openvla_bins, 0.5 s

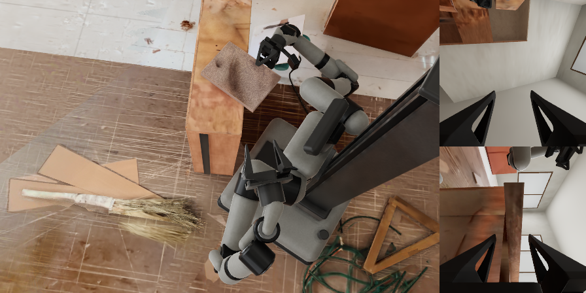R 131 -270 1271, -59 77 -24, -1 -30 -95, 61. L 97 2 871, -18 -96 23, -98 17 -7, 64. Camera 1743, 0 -30 -95

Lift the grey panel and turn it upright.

124 133 126 128 128 128 176 128 128 128 128 128 128 183
